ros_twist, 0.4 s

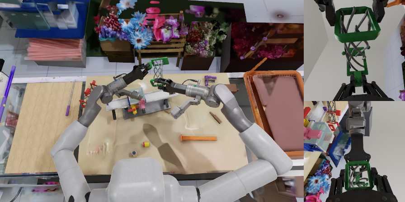R 483 -82 306, 41 86 -29, 9 28 96, 53. L 595 -38 283, 47 -87 17, -10 -24 -96, 14. Camera 41 -40 1125, 40 -1 -92, -3 -100 -1

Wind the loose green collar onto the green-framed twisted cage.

right_twist: {linear: {x: 0.017, y: -0.001, z: 0.001}, angular: {x: -0.39, y: 0.01, z: 0.01}}
right_gripper: {position: 0.012}
left_twist: {linear: {x: -0.013, y: 0.003, z: 0.018}, angular: {x: 0.34, y: -0.01, z: -0.03}}
left_gripper: {position: 0.000}
